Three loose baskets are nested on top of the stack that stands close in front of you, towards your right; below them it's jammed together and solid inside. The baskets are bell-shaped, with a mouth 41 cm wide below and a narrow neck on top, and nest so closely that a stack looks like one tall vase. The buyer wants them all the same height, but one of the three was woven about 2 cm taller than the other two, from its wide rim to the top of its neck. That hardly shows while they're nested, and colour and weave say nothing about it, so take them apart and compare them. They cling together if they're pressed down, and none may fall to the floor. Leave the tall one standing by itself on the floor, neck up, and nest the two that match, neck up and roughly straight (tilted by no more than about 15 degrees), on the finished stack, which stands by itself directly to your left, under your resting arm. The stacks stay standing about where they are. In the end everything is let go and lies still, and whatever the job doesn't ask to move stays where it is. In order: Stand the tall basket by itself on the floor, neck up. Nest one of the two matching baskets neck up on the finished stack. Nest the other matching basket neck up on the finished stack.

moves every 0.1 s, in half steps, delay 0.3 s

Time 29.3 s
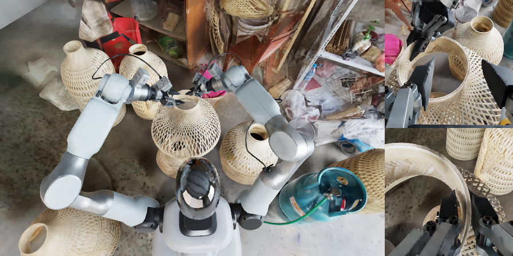C559 R487695418428565525535502594013e582642317 L488668391571562533541502409052e397646286

R496496499 L505508512
R496496499 L506508510
R496498499 L506508510
L508508510
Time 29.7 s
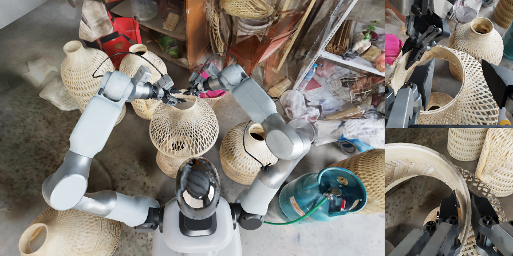C559 R485695419428565524534502594013e579642319 L489667391570563533541501409052e402642284

L504506507
L503504503
hold
hold
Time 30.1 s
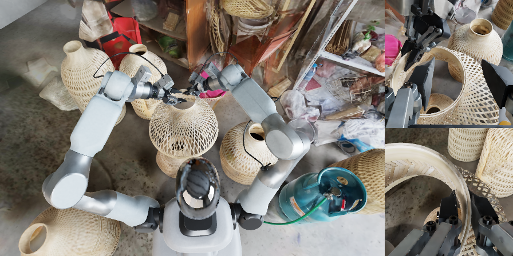C559 R485695418428565524533502594013e579642319 L490668392571562532541500409052e402643285

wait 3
L504506501
L506510501500500502500
L515522499e532478487
L523532499e541472485
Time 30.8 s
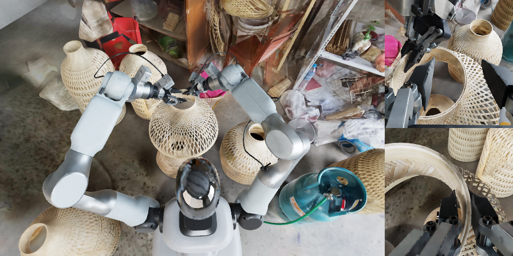C559 R484695418427564524533502594013e579642319 L490668392572562532541500409052e403642285

L525552500497498505500
L529562501
L527568498
L521572497e525486498
